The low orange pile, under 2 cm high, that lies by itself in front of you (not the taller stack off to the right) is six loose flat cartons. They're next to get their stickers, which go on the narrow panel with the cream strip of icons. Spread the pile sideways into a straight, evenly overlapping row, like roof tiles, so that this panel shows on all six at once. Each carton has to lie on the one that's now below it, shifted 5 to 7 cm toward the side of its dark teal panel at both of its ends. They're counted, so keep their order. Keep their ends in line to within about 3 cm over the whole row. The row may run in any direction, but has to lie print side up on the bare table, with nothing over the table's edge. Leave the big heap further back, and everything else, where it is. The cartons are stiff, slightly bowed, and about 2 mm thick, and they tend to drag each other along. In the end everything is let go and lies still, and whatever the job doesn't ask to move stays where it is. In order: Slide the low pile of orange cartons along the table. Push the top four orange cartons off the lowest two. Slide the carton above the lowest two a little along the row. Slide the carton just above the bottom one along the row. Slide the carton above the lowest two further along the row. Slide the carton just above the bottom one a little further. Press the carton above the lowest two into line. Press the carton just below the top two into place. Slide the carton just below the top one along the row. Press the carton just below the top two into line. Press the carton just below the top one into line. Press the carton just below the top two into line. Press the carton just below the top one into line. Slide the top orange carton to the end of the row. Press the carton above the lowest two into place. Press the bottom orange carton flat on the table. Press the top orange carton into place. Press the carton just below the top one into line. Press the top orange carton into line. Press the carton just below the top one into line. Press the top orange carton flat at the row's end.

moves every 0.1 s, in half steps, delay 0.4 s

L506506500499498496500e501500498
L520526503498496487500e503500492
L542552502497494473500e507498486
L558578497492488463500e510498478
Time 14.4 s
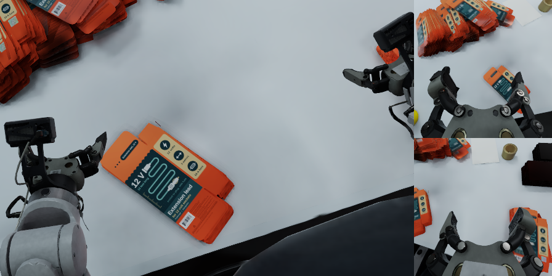C576 R576706344456557569584499554121e607699228 L437700300489558581599498515121e464697179

L570600488487482457500e511496474
L578614476482478455500e512496470
L580626460475476455500e513496469
L577626449473476461500e512494470
L570622438471476467500e512494470
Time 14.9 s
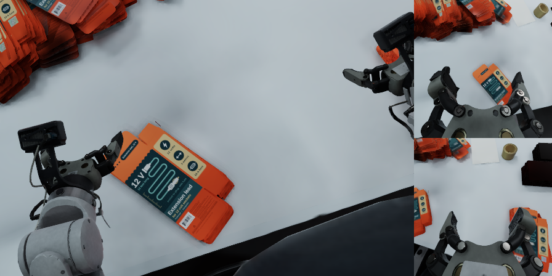C576 R576706344456557569584499554121e607699228 L446711300495562578594477524121e465696177

L563606435471478473500e509494475
L550582443475484481500e506496483
L532548464484492490500e503498491
L512520485494498498500e501498496
L503504497
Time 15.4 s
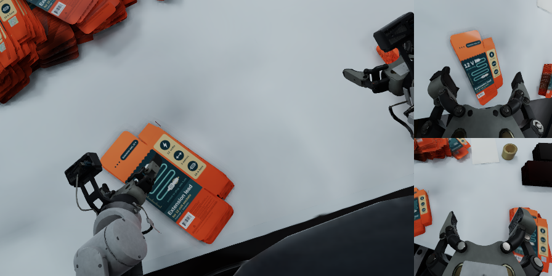C576 R576706344456557569584499554121e607699228 L464741288503578562572455553121e468695170

hold
hold
hold
L499516497500500500460
L497528497500498500460
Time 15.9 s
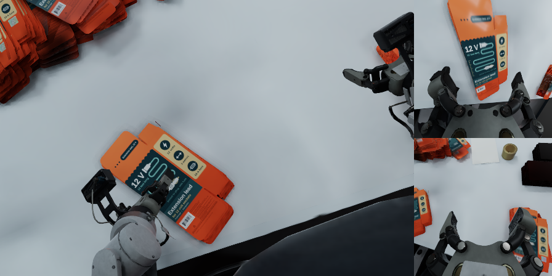C576 R576706344456557569584499554121e607699228 L469750282505583555566456561121e469695168

L496538494498498499460
L498538495498500499466
L497536497498500499478
L498532499501498498490
L497522501
L498516499
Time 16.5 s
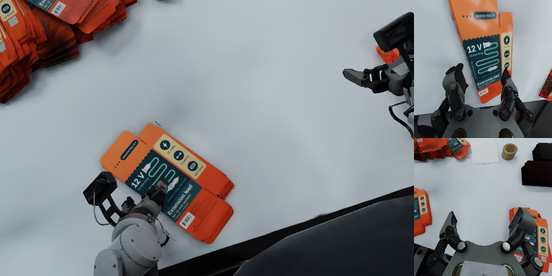C576 R576706344456557569584499554121e607699228 L469755282504583555566456561071e470695168

L500510500
L500508500
L499506502
L499506502
L501504503
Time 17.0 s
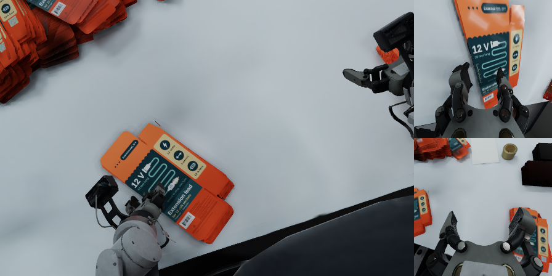C576 R576706344456557569584499554121e607699228 L468762281504583555566456561055e471695168

L500506500
L500506500
L501506498
L501506498
L501506496
